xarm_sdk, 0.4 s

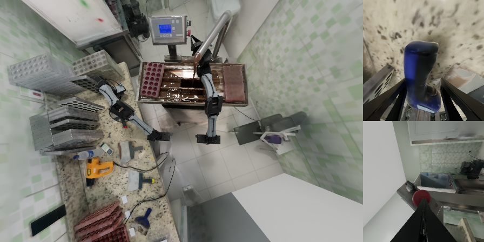R 669 -24 357, 86 47 21, 18 10 -98, 0. L 347 636 65, 1 26 -97, -70 -69 -20, 63. Camera 42 -7 957, 12 4 -99, 6 -100 -3
right.set_servo_cartesian([669.4, -24.3, 356.5, -78.1, -0.1, -61.3])
right.set_gripper_position(0)
left.set_servo_cartesian([347.5, 636.1, 65.3, -168.5, 9.8, -43.2])
left.set_gripper_position(543)

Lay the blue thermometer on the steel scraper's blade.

right.set_servo_cartesian([674.8, -42.3, 358.6, -77.2, 0.2, -63.7])
left.set_servo_cartesian([349.3, 637.7, 70.1, -167.9, 9.8, -43.1])
left.set_gripper_position(192)
